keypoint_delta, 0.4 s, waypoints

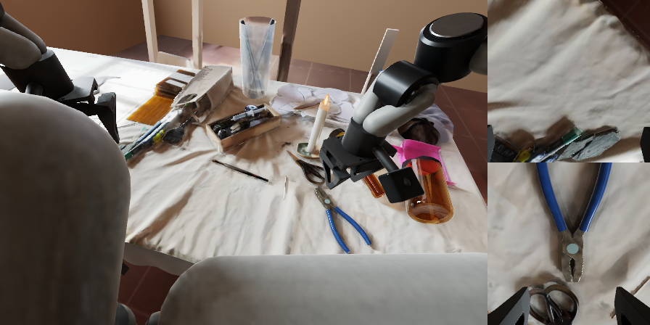R 193 331 275, 1 100 1, -95 1 -32, 52. L -261 235 275, 1 100 -1, -94 0 -34, 89. Base. Camera 428, 0 72 70, 100 0 0

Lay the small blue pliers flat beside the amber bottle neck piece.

R504542503502500503494499500 L500500500504500502496500499 B500500500
